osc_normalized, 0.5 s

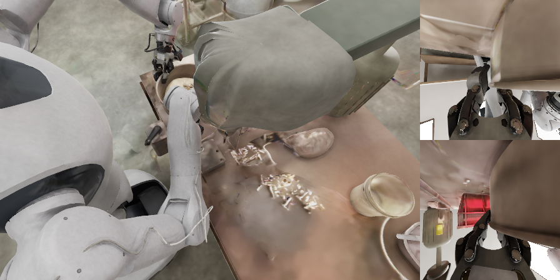R 467 62 86, 60 29 -74, -36 93 7, 7. L 363 267 73, -48 -37 -80, 49 -86 11, 6. Camera 175 -337 771, 25 35 -90, 82 -58 0

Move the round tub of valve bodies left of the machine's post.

[0.005, 0.000, -0.057, 0.007, -0.005, -0.012, 1.00, -0.002, -0.001, -0.052, 0.000, 0.003, 0.000, 1.00]
